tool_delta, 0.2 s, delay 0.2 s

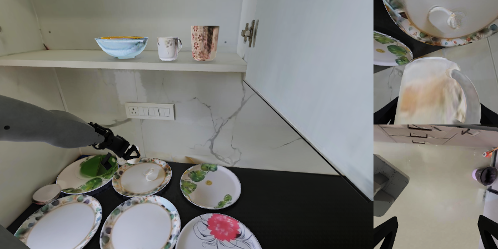R 403 227 -42, 20 96 18, 98 -18 -10, 89. L -239 497 677, 47 74 48, -71 0 70, 66. Base. Head 45 28. Camera 715, 0 46 89, 100 0 0

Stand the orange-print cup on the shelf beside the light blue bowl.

R500500500500500500499 L482494409500499499459 B500500500 E500500
